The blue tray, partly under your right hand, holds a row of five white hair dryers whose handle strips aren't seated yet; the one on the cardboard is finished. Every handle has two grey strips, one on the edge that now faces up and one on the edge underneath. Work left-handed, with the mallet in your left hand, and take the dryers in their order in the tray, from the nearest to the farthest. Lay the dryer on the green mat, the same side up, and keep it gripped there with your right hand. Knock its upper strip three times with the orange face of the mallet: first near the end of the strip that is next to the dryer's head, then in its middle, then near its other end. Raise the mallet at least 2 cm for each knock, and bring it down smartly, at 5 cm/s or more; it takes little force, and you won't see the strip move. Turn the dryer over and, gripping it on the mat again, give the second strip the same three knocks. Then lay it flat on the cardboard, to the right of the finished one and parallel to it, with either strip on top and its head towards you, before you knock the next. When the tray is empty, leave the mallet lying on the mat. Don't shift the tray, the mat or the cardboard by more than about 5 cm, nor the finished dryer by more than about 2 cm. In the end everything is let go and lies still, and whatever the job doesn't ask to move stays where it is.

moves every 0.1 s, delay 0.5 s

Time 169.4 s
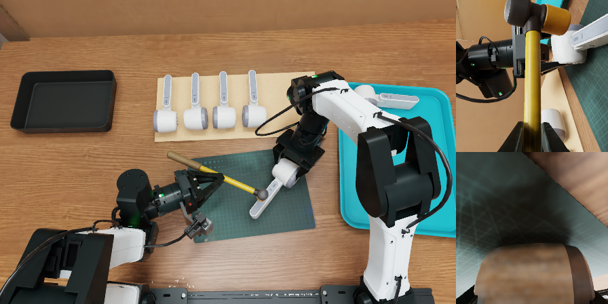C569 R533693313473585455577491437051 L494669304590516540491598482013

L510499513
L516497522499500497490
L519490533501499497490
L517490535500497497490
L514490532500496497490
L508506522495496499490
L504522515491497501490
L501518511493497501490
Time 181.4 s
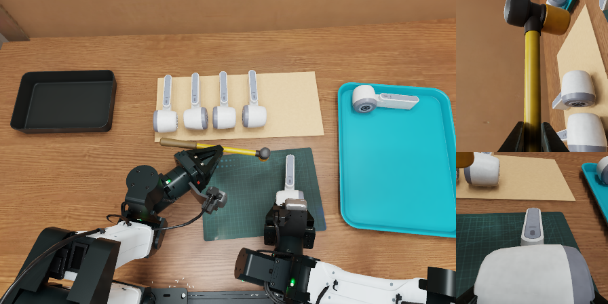C569 R532683292513545588599491490051 L495663317577513563497599483013

R492510494491501505500 L508520489492501502490
R493509495492501505500 L507519489492501502490
R493508495492500504500 L507518490493501502490
R493507495493500504500 L506518491493500502490
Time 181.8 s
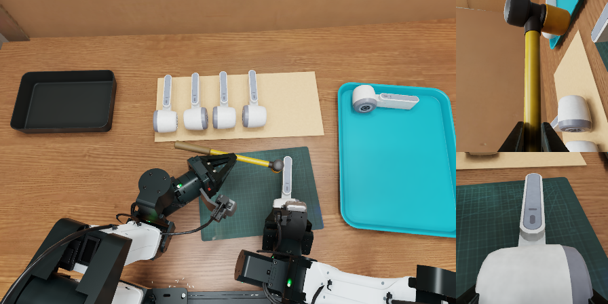C569 R531689290511556582599496490051 L502664313582512556496599485013

R493507496493500504500 L507519491493500502490
R494506496494500503500 L506517492493500501490
R495504497495500502500 L503516494494499501490
R497502498 L500515495494499501490
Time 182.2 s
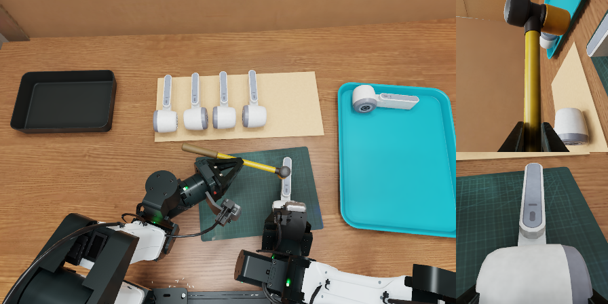C569 R530689289510557582599497489051 L505665311583513554495599484013

L499515496494498502490
L499515496493498502490
L499515496494498502490
L499515496494499502490
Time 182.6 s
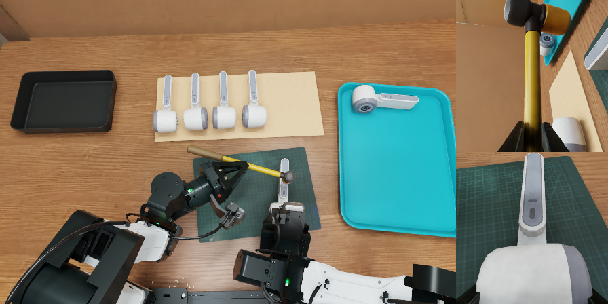C569 R528691288508561579599500490051 L507666310585513552495598483013

L499514496494499501490
L498511496495499501490
L499507497497499501490
L500503498
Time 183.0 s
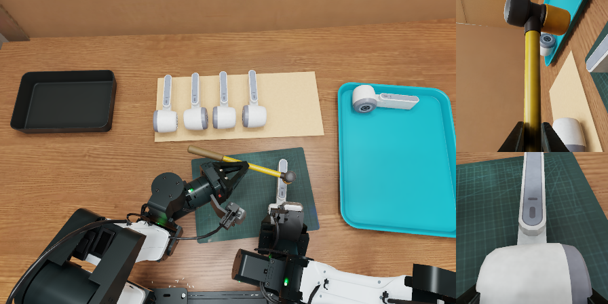C569 R528691288507563578599501490051 L507666310584514552495598483013

L500501499
hold
hold
hold
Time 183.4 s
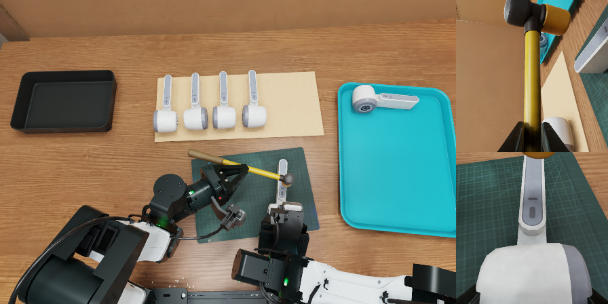C569 R528691288508563578599501490051 L507669309584517552494597478013

R501501500500500500490 L499497499
L499494498
L499505497497500501490
L499516498494500502490
L498531496490500504490
L498539494487500505490
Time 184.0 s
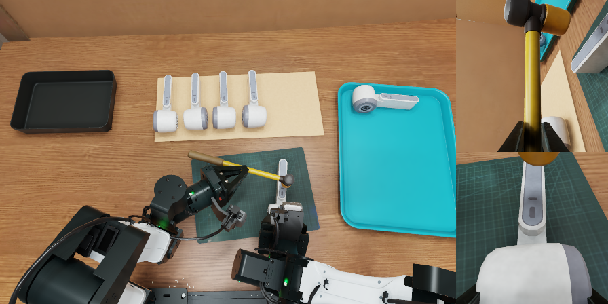C569 R528691288508563578599501490051 L507671308583519552493597477013

L499511498496500501490
L501484502506501498490
L503474514510501498490
L504466526512501497490
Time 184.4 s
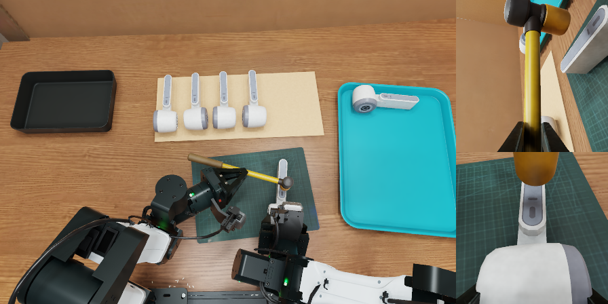C569 R528691288508563578599501490051 L507676307583524551490595470013

L506464533513501496490
L505482529508501498490
L504505518501502500490
L502526507494503503490
